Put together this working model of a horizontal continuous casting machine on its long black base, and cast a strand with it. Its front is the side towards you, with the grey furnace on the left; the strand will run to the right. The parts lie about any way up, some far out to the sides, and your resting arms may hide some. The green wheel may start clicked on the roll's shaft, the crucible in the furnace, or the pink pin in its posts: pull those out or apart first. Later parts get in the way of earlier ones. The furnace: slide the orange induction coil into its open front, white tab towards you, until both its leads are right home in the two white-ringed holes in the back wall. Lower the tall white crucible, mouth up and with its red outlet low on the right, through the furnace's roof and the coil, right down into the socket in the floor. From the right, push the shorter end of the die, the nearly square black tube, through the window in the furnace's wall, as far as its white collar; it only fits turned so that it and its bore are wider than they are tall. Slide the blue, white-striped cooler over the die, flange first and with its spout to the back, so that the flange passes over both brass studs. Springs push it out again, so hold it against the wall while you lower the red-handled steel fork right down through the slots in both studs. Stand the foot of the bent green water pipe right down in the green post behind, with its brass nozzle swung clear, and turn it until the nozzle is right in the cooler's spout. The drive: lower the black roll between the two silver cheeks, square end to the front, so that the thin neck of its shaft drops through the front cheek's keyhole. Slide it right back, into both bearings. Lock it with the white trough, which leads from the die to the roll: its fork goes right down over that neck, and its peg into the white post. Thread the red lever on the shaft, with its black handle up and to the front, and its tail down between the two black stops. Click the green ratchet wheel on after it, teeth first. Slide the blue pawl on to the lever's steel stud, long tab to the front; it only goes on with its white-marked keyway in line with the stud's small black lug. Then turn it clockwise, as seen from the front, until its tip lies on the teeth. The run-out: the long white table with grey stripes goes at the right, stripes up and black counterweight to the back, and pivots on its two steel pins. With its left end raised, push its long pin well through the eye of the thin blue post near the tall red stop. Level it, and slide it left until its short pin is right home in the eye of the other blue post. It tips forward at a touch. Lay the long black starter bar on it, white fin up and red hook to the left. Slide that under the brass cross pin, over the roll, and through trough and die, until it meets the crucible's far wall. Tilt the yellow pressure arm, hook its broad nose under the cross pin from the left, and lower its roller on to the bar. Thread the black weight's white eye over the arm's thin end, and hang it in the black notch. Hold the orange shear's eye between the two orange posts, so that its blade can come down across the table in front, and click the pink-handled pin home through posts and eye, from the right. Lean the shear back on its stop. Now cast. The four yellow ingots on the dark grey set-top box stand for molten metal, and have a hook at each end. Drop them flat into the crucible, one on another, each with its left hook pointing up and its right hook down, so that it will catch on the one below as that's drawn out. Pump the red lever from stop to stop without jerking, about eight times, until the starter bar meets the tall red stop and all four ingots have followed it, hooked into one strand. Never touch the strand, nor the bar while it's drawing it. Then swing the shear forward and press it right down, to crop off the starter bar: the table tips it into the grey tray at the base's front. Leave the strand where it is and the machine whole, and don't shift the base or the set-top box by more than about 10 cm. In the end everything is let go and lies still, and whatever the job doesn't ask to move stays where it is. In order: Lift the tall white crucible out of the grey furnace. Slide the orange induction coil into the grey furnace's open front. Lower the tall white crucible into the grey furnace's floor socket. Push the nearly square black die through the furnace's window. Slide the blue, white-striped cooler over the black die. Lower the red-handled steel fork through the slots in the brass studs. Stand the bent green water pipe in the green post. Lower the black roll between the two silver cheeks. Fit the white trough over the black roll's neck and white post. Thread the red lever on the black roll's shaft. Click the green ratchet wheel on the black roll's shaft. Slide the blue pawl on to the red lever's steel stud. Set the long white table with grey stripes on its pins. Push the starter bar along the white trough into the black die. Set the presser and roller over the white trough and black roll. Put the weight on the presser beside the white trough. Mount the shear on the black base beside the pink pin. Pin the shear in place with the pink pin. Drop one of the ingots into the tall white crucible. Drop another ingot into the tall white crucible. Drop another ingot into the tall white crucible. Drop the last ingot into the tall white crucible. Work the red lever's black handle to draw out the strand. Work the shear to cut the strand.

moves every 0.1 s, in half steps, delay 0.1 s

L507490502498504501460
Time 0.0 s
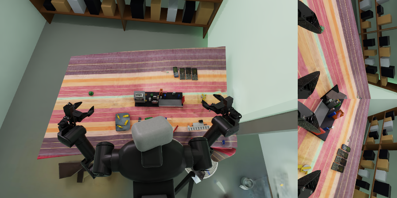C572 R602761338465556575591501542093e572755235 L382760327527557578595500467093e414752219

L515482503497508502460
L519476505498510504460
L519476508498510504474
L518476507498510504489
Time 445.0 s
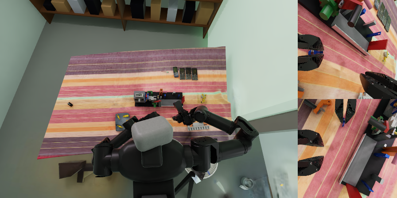C572 R548800307487596523589501546023e624706258 L519813309563570532543501410007e417754235

L497502500500500500494
L497490500
L498478501
L501476502
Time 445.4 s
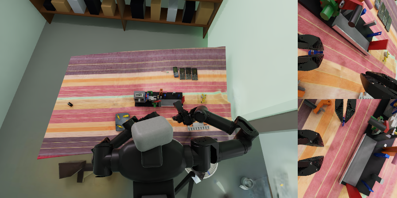C572 R548800307487596523589501546023e624706258 L518812309563571531544501410007e417754235

L502474503
L501472502
L502466503
L502464503
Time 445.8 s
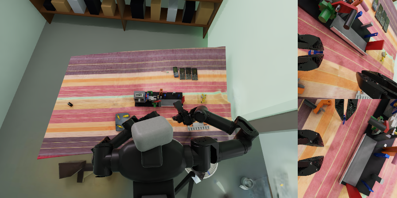C572 R548800307487596523589501546023e624706258 L518808309563571531544501410007e417754236

L504464502
L504464502
L504464502
L502464503
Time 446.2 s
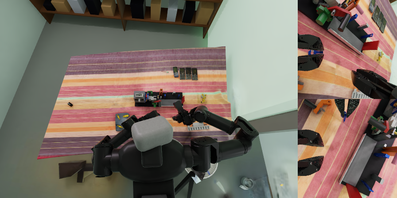C572 R548800307487596523589501546023e624706258 L518802309563571531544501410007e417754237

L502464503
L504472502
L504484502
L503494500
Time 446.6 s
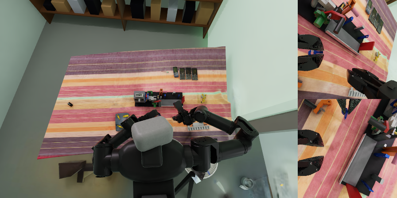C572 R548800307487596523589501546023e624706258 L518797309563571532544501410007e418754239

L500496500
L500496500
Le506502495
Le506502495
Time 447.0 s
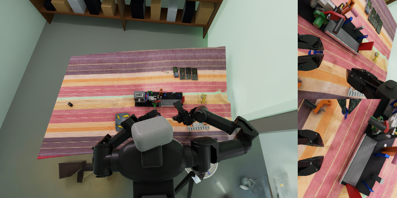C572 R548800307487596523589501546023e624706258 L518796309563571532543502410007e418754239

hold
hold
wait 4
L498498504513510498494
L498498507526518495494
